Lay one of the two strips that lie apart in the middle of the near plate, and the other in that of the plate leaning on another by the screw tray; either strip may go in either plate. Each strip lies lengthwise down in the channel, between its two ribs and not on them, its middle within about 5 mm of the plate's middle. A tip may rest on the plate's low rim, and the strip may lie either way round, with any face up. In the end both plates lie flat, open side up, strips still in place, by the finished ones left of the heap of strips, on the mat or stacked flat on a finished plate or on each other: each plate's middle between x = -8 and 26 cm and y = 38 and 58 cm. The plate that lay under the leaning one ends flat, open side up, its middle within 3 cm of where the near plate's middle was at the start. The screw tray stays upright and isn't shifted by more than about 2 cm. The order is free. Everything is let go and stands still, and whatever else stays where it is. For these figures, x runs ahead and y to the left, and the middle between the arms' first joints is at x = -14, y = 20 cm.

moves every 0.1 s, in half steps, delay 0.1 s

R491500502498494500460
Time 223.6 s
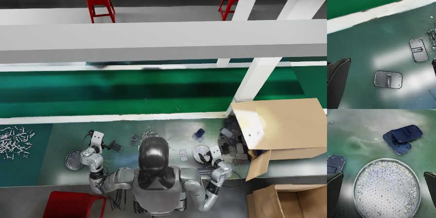C560 R566765336464558573592508540082e555748268 L429746347530559575593500464082e427744286

R481500504497490497460
R458502507493476494460
R438502511490464490469e540476502
R419506516487452485481e554470515
R398508517485446485493
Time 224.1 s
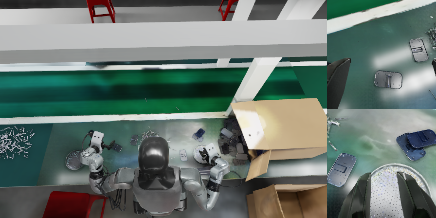C560 R556766338454564561582505557019e560746271 L429746347530559575593500464082e427744286

R390516516484444486500
R395522515485444483500
R403534512486446479500
R406542511488446479500
R419554507490454479500
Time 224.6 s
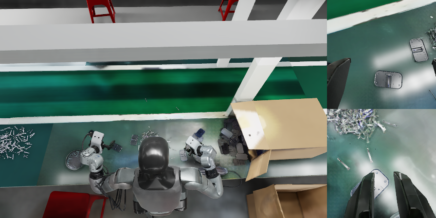C560 R534768342442573535554503584018e568743283 L429746347530559575593500464082e427744286

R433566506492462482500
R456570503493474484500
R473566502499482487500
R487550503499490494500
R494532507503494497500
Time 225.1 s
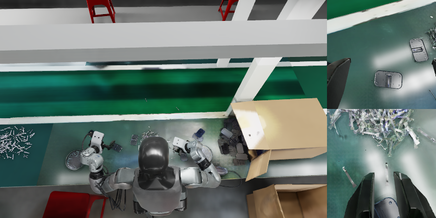C560 R522781342443580516533505594018e567745295 L429746347530559575593500464082e427744286

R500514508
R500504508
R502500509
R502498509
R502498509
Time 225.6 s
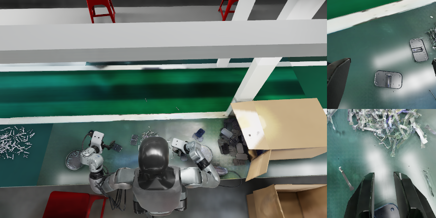C560 R521785342443581515531505595018e567745295 L429746347530559575593500464082e427744286

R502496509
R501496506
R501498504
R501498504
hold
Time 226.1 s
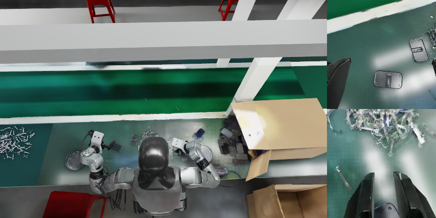C560 R522785343444581516531503595018e566745295 L429746347530559575593500464082e428744286

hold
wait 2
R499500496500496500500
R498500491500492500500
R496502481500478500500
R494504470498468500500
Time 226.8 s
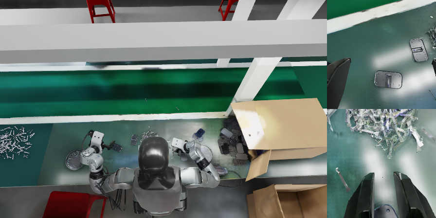C560 R521784343443581516529502596018e567745295 L429746347530559575593500464082e428744286

R490506459498456500500
R488506452498452500500
R487504454498452500500
R489502457496456501500
R491502465496466501500
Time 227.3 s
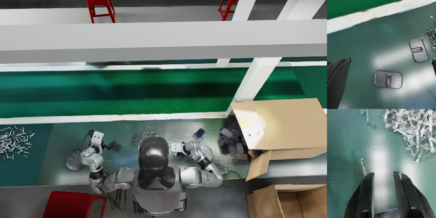C560 R519785336442581499498501600018e569742296 L429746347530559575593500464082e428744286

R494504470496472501500
R495502476498480502500
R497502483498486500500e512484511
R499502487498492500500e510484508
R498502489
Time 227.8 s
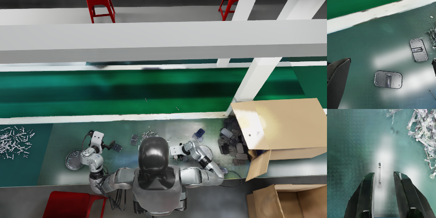C560 R519785332443582489481500598018e570741297 L429746347530559575593500464082e428744286

R496500491
R499500494
R499500494
hold
hold
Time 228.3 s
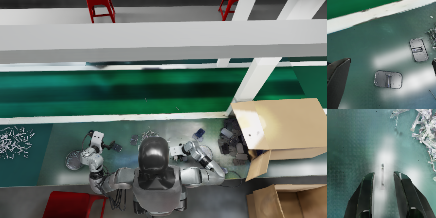C560 R518785331443581487480501598018e571740298 L429746347530559575593500464082e428744286

hold
hold
hold
R500510500498502500492
R500520500498502500492
R502526500498502500495
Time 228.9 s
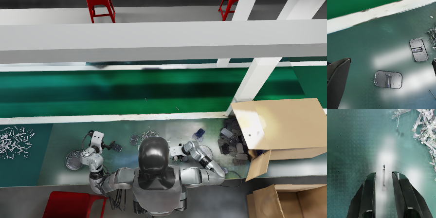C560 R518786330443581487481502598013e571740298 L429746347530559575593500464082e428744286

R500526500
R502520500
R500516500
R500508502
R500504502
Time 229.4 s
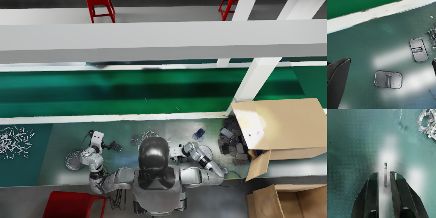C560 R518789330442580486481503598010e570741297 L429746347530559575593500464082e428744286

R500504502500500498490
R500504502500500498490
hold
hold
hold
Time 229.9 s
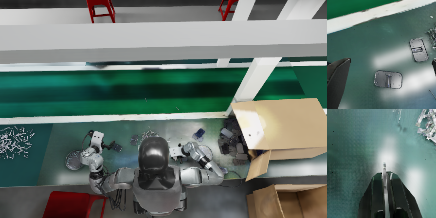C560 R518789331442580487481502598003e570741298 L429746347530559575593500464082e428744286

R504492499
R504480499
R523460505500502500498
R540444513502504502498
R560458517501506504498
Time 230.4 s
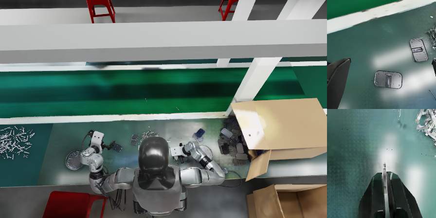C560 R521786331444582487482504598003e571739297 L429746347530559575593500464082e428744286

R569476521503504505498e527458489
R563498521503504505498e519468496
R553508519503504503498
R526512512503502505498
R517512508
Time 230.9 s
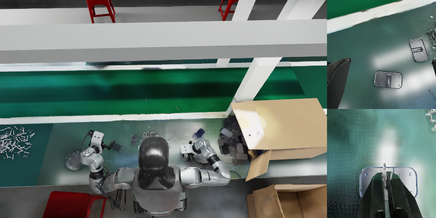C560 R534785333443581488485504599003e576733296 L429746347530559575593500464082e428744286

R507504506
R501500504
R499498506
R499498506
R501496506
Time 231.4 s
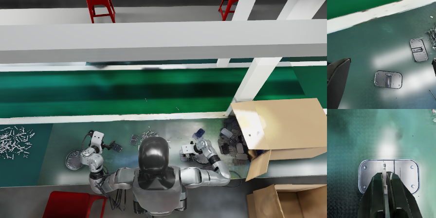C560 R535786334442581488485504599003e576733296 L429746347530559575593500464082e428744286

R501496504
R501496504
R501496504
R501498504
hold
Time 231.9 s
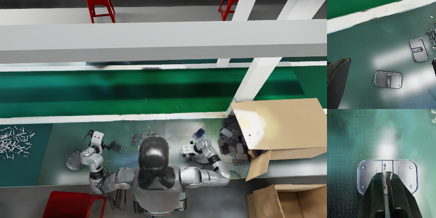C560 R535786334442581489485503599003e576734296 L429746347530559575593500464082e428744286

hold
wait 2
R500504502
R501506506
R499510504
R496512499
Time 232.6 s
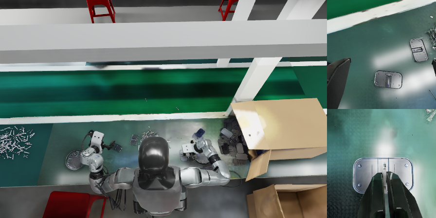C560 R535786335442581490485502599003e575734296 L429746347530559575593500464082e428744286

R497510495
R497506497
R497504495500500502514
R495502497500500502510
R495502495500500502506
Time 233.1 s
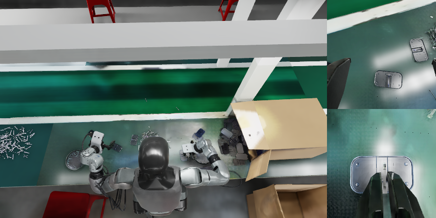C560 R536787336442581490486502599009e575734297 L429746347530559575593500464082e428744286

R497502497
R497502497
hold
R498498498500500500540
R498496498500500500540
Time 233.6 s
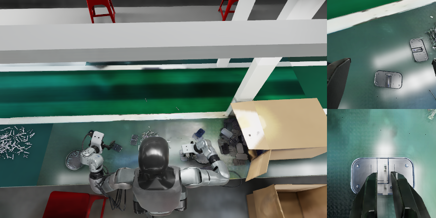C560 R535788335442581490486502599019e575734296 L429746347530559575593500464082e428744286

R502494500500500500540
R510494502498500498537e507484508
R509494504498500498524e507484508
R504498501498500502510
hold
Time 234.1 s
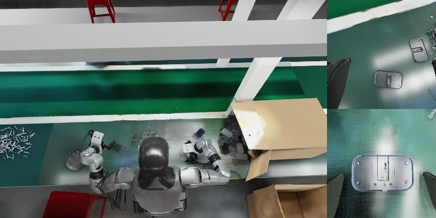C560 R536787335443581489485502599080e576733297 L429746347530559575593500464082e428744286

hold
hold
hold
hold
hold
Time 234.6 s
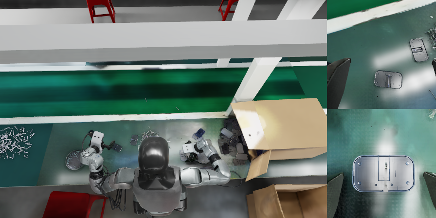C560 R536787335442581489485503599081e576733297 L429746347530559575593500464082e428744286

R500498500500502500460
R502500500500502500460
R506500501500502498460
R511500504500502498461
R513502505502502500473
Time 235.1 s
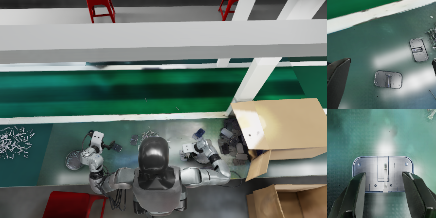C560 R536787335442581489485503599028e576733297 L429746347530559575593500464082e428744286

R513502505502500500489
R507500504
R505498503
R503500503
R503502503
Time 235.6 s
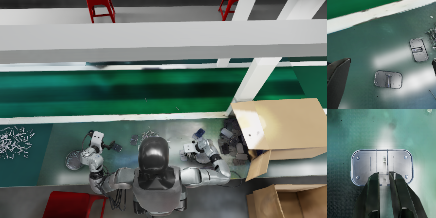C560 R538787336442581490486502599009e576733297 L429746347530559575593500464082e428744286

R502504502e503492505
R500504502e503492507
R498506498
R500506498
R502504498
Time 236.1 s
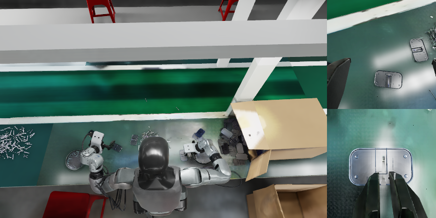C560 R538788336442581490485502599009e576732298 L429746347530559575593500464082e428744286

hold
R500504500
R500504500
R500504500
R500504500
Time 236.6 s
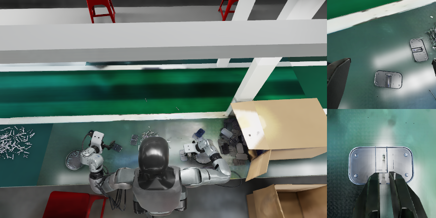C560 R538788336442581490486502599009e576732298 L429746347530559575593500464082e428744286

hold
hold
hold
hold
R500500500500500500491
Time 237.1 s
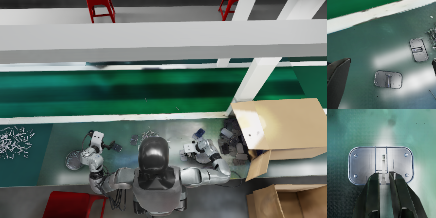C560 R538789336442581490486502599009e576732298 L429746347530559575593500464082e428744286

R500500500500502500491
hold
hold
hold
R500498498
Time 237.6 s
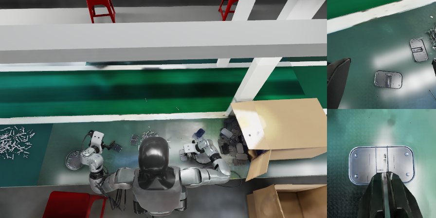C560 R538789336442581491486502599003e576732298 L429746347530559575593500464082e428744286

R500494498
R501492496
R498492498
R496494499
R494496499
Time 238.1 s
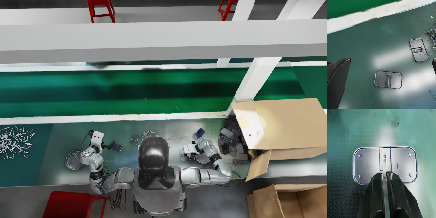C560 R537788335442581490486502599003e576732298 L429746347530559575593500464082e428744286

hold
hold
R502498502500500500514
R502498500500500500507
hold
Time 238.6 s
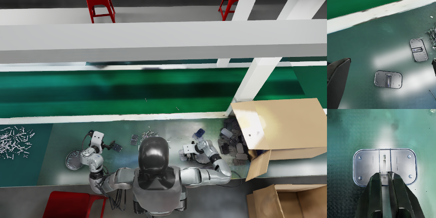C560 R537788335442581491486501599012e576732297 L429746347530559575593500464082e428744286

hold
hold
hold
hold
R500496500500500500540
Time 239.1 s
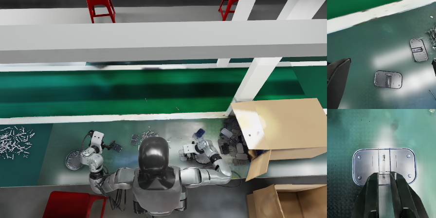C560 R537788335442581491486502599010e576731297 L429746347530559575593500464082e428744286

R500494502500500500540
R492492500500500500540
R486494499498500500539
R488496499500500500526
R494498501500502500511
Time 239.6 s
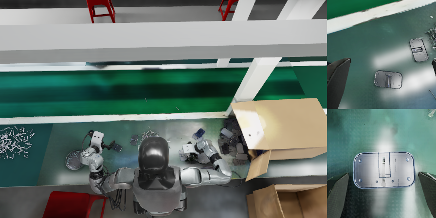C560 R536787335442581490486502599075e577731297 L429746347530559575593500464082e428744286

hold
hold
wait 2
R498508500500498500500
R496516499500496500500
R497520497
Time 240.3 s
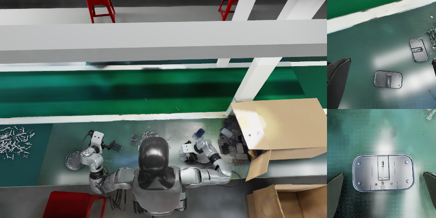C560 R535787335441581491487502599081e576731297 L429746347530559575593500464082e428744286

R498518498
R500510498500496498487
R498506500500498498487
R498504498500498500492
R498504498
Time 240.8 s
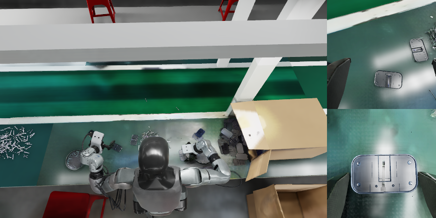C560 R535789335442581490485502599069e576732298 L429746347530559575593500464082e428744286

R498504500
R498504500
R498504498500498500488
R498502498500500500488
R500502498498500500489
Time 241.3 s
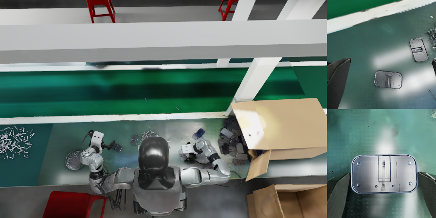C560 R535789335442581489484502599068e576733298 L429746347530559575593500464082e428744286

R500502500498500500489
R500502500498500500489
R498490500
R498476500
R478448510500502500490
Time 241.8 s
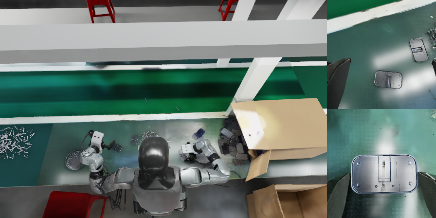C560 R535789335443581488484503599068e575733300 L429746347530559575593500464082e428744286

R458424524502504500490
R420432542502508502490
R393450553500510502490
R373478549496512501490
R374496543495512497490
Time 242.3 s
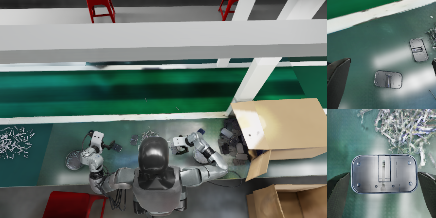C560 R519776344440580492487500599068e571733307 L429746347530559575593500464082e428744286

R374508535495512495490
R377512531495512493490
R373512518497510493490
R371512512500510492490
R372512504502508492490
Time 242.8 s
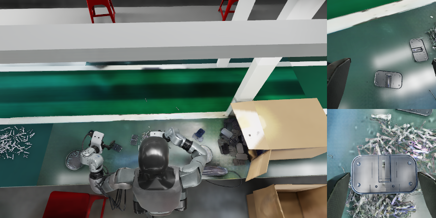C560 R487776349440579493493503600068e549739324 L429746347530559575593500464082e428744286

R367510499501506494490
R378512495
R385514492501500496490
R406522488
R419528487502494498490
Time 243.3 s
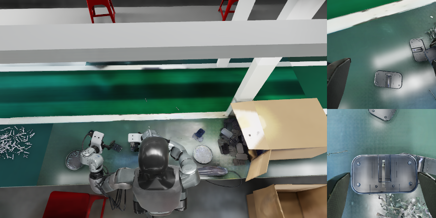C560 R458779346442581494495504600068e523739327 L429746347530559575593500464082e428744286

R448538493504496499490
R462538496504494501490
R484530501
R489520502
R491504502
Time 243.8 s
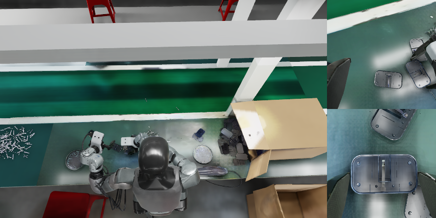C560 R450787345443582493494504600068e512736323 L429746347530559575593500464082e428744286

R494500499
hold
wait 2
R495496497
R493494494
R488496489
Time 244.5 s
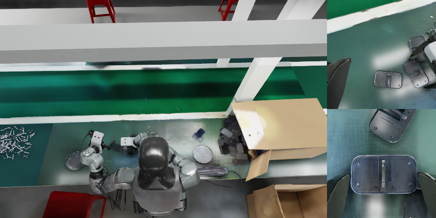C560 R449788345442581493493503600068e512736323 L429746347530559575593500464082e428744286

R484496486
R486502489
R491506494
R493504496
R495504497
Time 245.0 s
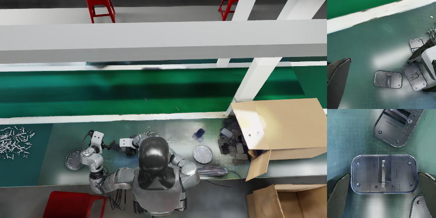C560 R447789344443582494493503600068e510736322 L429746347530559575593500464082e428744286

R495500497
R495500495
R497500495500500500514
R497500495500500500514
R497500495500500500511
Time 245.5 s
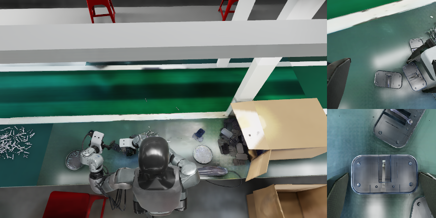C560 R447789344442582494493503600075e510736322 L429746347530559575593500464082e428744286

R497498495
R497498497
R497498497
hold
R498492500
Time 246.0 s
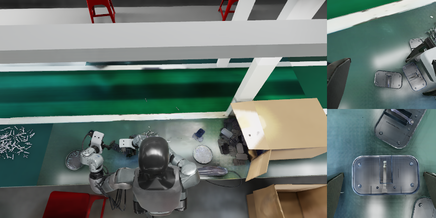C560 R447789343443582494493503600081e510736322 L429746347530559575593500464082e428744286

R498484500
R500474500
R503470503
R526458514
R545448518502502500500
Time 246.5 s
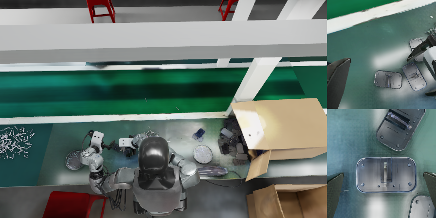C560 R447785343443582493493503600081e513736323 L429746347530559575593500464082e428744286

R580452527502504502460
R606466531502506502460
R627478537500506502460
R628478533501502504470
R631478536501502506482
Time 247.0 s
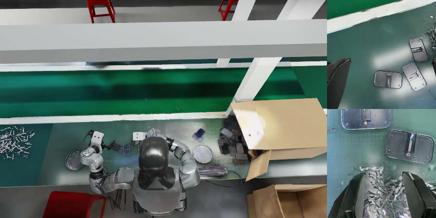C560 R471780351445583497498502600030e532739327 L429746347530559575593500464082e428744286

R631476536501502506493
R631476536501502506500
R631478536502502509500
R633482536502502509500
R633480538505504507500
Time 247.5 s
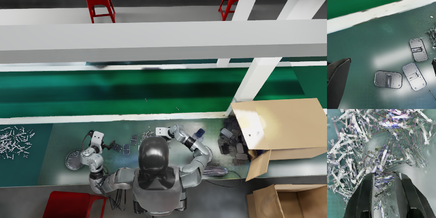C560 R502779358444583497500504600018e556737323 L429746347530559575593500464082e428744286

R624490534505506505500
R612496532505508505500
R584510526505506507500
R567520522503506505500
R541520517503504505500
